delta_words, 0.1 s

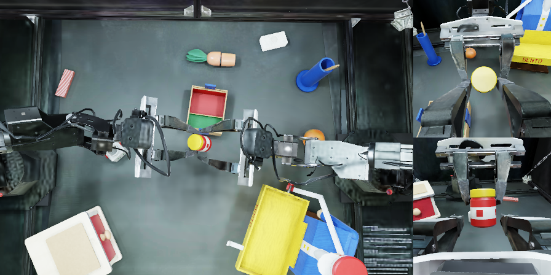R 17 634 55, -96 26 10, 10 0 100, 48. L -6 611 58, 95 29 -7, -8 1 -100, 32. Camera 835, 4 99 11, 100 -4 0

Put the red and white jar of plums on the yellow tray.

R right 1 up 2 tipaway 0 open 1 L left 1 down 3 near 2 tipaway 0 close 11
